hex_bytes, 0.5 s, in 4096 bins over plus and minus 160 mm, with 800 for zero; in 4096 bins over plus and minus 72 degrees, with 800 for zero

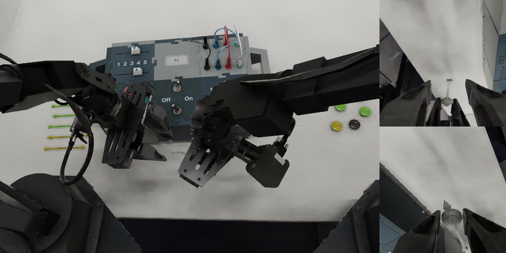R -15 591 225, -12 99 6, -54 -1 -84, 23. L -96 582 245, 47 88 -11, 24 -1 97, 39. Camera 706, -8 90 44, 100 8 0

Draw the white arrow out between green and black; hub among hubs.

800800800800800800B5273281491380B7F480990B
